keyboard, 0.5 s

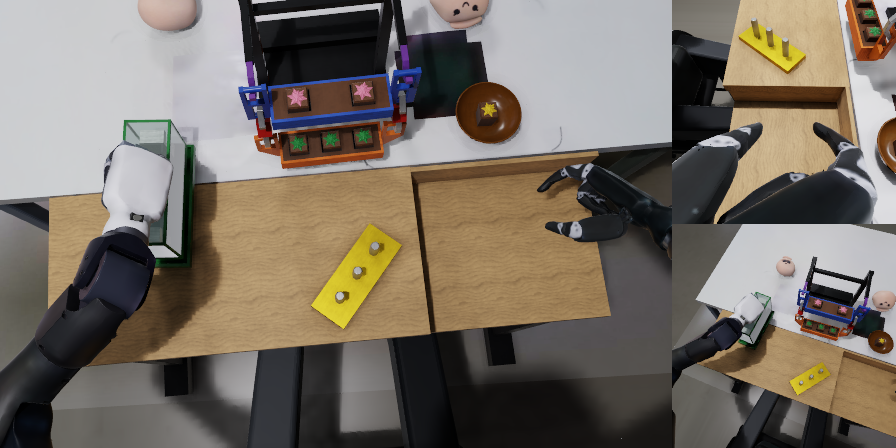R 285 844 222, -74 67 -11, -12 2 99, 42, tips -3 90 170, -5 151 186, -15 93 120, -33 96 122, -55 97 120. L -270 870 272, -44 87 24, 40 -5 91, 24, tips -1 111 158, 0 159 167, 8 104 106, 27 105 107, 46 109 109. Camera 1014, 0 97 23, 100 0 0

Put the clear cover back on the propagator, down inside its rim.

R> z4 L> w1 x24
